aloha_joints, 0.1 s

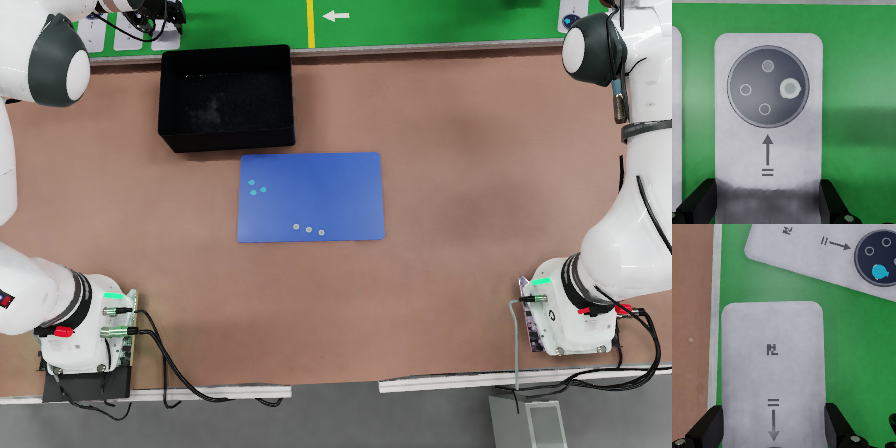R joints 4 61 -3 -49 -9 111 93, 796 -533 102, 1 -20 -98, -100 -6 1, 73. L joints -31 43 23 -95 -22 141 0, 706 407 55, 13 1 -99, 3 -100 0, 73. Camera -158 -8 1029, 31 -1 -95, -4 -100 0
[-0.549, 0.742, 0.405, -1.665, -0.379, 2.468, 0.005, 0.82, 0.066, 1.068, -0.057, -0.856, -0.155, 1.944, 1.629, 0.82]

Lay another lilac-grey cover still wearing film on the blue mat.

[-0.550, 0.742, 0.402, -1.668, -0.381, 2.481, 0.011, 0.70, 0.066, 1.069, -0.057, -0.854, -0.155, 1.944, 1.629, 0.67]
